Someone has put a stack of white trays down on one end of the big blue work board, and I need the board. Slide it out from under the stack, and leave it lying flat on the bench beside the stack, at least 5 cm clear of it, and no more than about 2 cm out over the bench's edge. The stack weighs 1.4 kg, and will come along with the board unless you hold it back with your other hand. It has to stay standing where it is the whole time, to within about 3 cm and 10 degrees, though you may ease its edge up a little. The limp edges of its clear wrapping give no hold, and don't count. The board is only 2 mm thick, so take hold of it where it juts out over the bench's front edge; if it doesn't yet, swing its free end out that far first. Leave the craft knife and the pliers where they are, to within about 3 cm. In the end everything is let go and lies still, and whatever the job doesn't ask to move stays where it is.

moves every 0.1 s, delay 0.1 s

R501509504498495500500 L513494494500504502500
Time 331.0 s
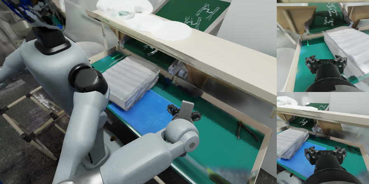C549 R563651360533552579593494465103e458619259 L411695497569557546553503415102e312641391

R502518508495491500500 L525489488500508504500
R504528512493487501500 L542480481501513506500e481495551
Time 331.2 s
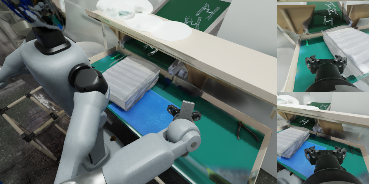C549 R563653361530554579595493469103e461618259 L413694495569559543551504414102e311641394

R505532514492485501500e546475499 L550478477501516507500e468469587
R505533513492485501500e547476502 L553479474502517507500
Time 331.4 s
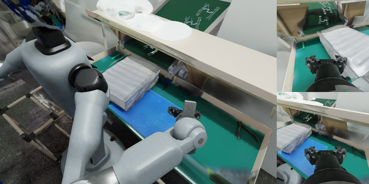C549 R563658364522558579598491480103e469614258 L422690492569562537543506410102e307638407

R504533511492485501500 L548487473501516508500
R505532511492486501500 L548491472501516508500
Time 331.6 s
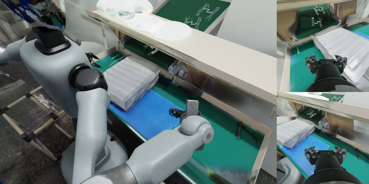C549 R564665367513562577599491491103e478610259 L432686488570565530532509406102e302627432

R505532512492486501500 L548493474502517508500
R504533513492485501500 L549496474501517508500
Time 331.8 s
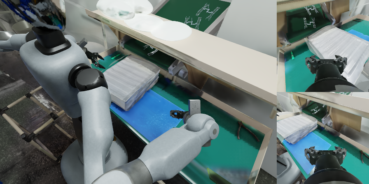C549 R565671369505567575600491502103e487608261 L442684482569569522521510403102e307616457

R505534513492484501500 L550498477501516508500
R506534513491484501500 L551500480502516508500
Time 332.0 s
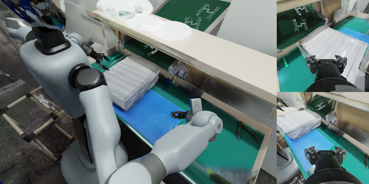C549 R565678372496571571599491514103e497606264 L453683476567573513508511401102e320605479

R506534513491484501500 L552502480502516508500
R505535514491484501500 L554501481502515508500
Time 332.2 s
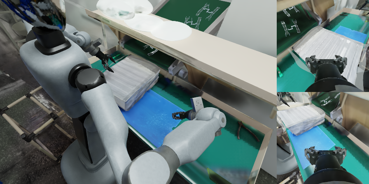C549 R566685374488575565596493526103e507604269 L464683471564577505495511401102e340592495

R506536513491484501500 L555501481502515508500
R506536513491483501500 L557500480502516507500e599454507
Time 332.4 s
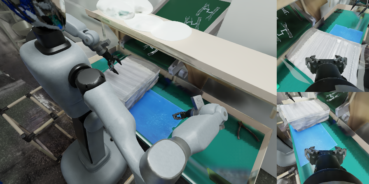C549 R567692377480578559592495538103e517603276 L474684466559580499483511402102e361581502

R507536512491484500500 L557500480502516507500e596456494
R507536513491484500500 L558500483502515507500
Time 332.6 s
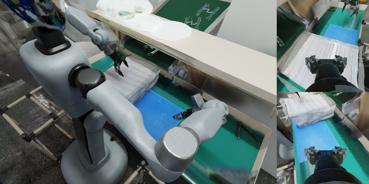C549 R568699380473582551587498549103e526602284 L486684459554584492470510405102e381573503

R506535513490483501500 L559500483501515507500
R508534514490483501500 L560500482501515507500e580481470
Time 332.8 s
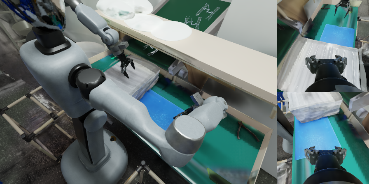C549 R569706382467585542580501560103e534602293 L497684455548587486458509410102e399567500

R509534515491484500500e533496563 L561499482502514507500e579481461
R513532517492485500500e528496568 L559502486503512506500
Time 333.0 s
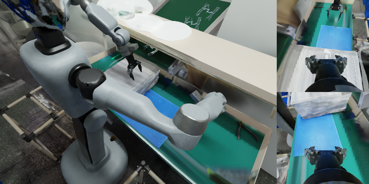C549 R570713385462587532572506569103e541603305 L508684449540589481447505415102e415564493

R519527518491486499500 L556506487502510505500
R525523524494492499500 L543519489500505502500
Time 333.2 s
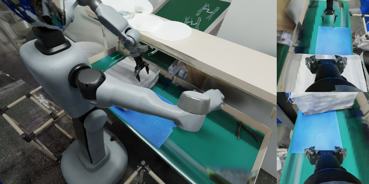C549 R572719389459588523564510576103e546602319 L519685445534592479439504421102e429564486

R526521527497497500500 L533529494e534521483
R523518521e504513549 L514533499e521519491
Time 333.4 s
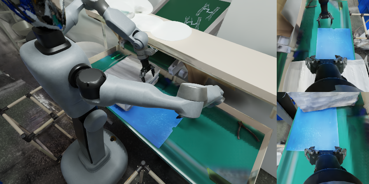C549 R576723394457589518560513579103e549605331 L527690442532592477437503423102e437568482

R518515516e501510540 L505528501
R513514503 L501524504
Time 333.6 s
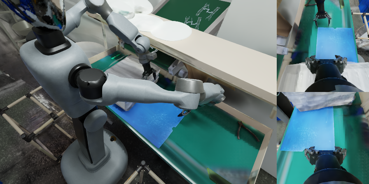C549 R580726399457588518560513579103e550608341 L529696441533592477437503423102e441571480

R507513500 L500523502
R502513499 L495520505
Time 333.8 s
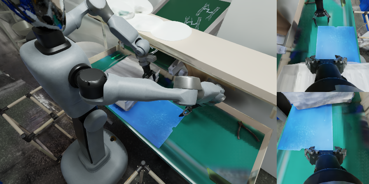C549 R583729400458589518560513579103e550610345 L529701442533592477437503422102e443574480

R500513500 L490517509
R500507501e500500510 L492510507
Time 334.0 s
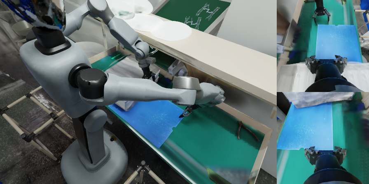C549 R583731399458589517560513579103e550612347 L528704443533592478437504422102e443577481

R500503501e500496507 L496504502e498505504
R502500498
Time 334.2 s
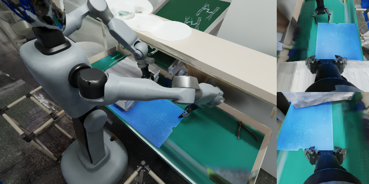C549 R582732400457589518560513579103e550612348 L527706444533592478437504422102e442577482

hold
hold
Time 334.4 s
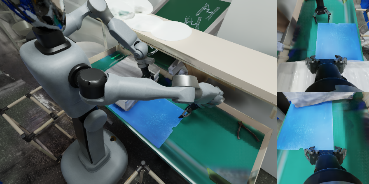C549 R583733400458589517560513579103e550612349 L527706444533592478437504422102e442578482

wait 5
R500502501
R500502500
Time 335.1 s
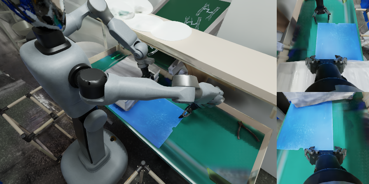C549 R583732400458589517560513579103e550612349 L527706444533592478437504422102e442578482

R499502500
R499501499
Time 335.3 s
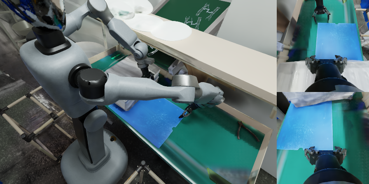C549 R583732400458589517560513579103e550612349 L527706444533592478437504422102e442578482

R499508499
R499509499
R496507497
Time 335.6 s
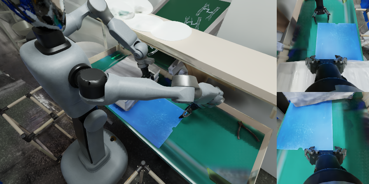C549 R583734400458589517560513579103e550613350 L527706444533592478437504422102e442578482

R495504496
R493504494
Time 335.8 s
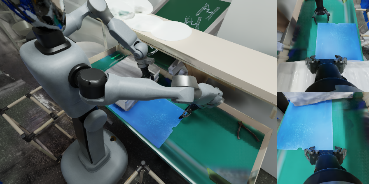C549 R583734400458589518560512579103e550613349 L527706444533592478437504422102e442578482

R492505492
R492505491
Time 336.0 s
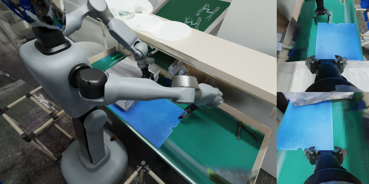C549 R583734400459589519560512579103e550613348 L527706444533592478437504422102e442578482

R492505490e501492501
R491506489e501491503
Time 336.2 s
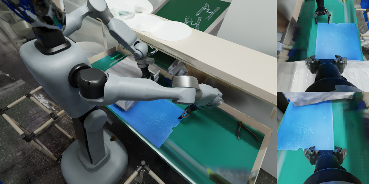C549 R582734400459589519561511579103e550612348 L527706444533592478437504422102e442578482

R491506488
R490507487
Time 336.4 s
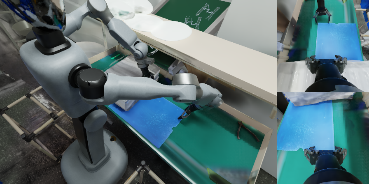C549 R582734399459589520561510579103e550610348 L527706444533592478437504422102e442578482

R489507486
R488506485497499502500
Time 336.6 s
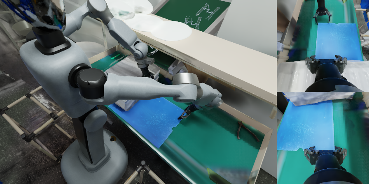C549 R582735399460589520561510579103e550609348 L527706444533592478437504422102e442578482

R487507484497499502500
R488507484497499501500
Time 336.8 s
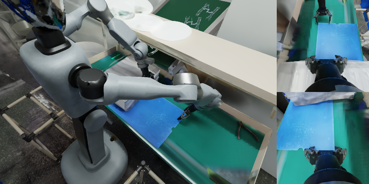C549 R581735398459589520561510579103e550608347 L527706444533592478437504422102e442578482

R488506484497499501500e500493500
R487507483497498502500e500494501
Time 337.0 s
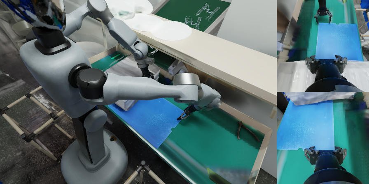C549 R580735397460589521561509578103e550607346 L527706444533592478437504422102e442578482

R488507484497498502500
R488507485497499502500
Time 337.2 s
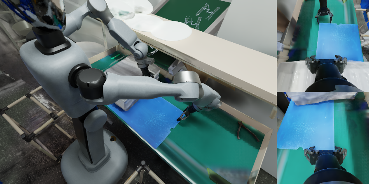C549 R579735396460589520561509579103e550605346 L527706444533592478437504422102e442578482

R487507483497499502500
R487508483497499502500
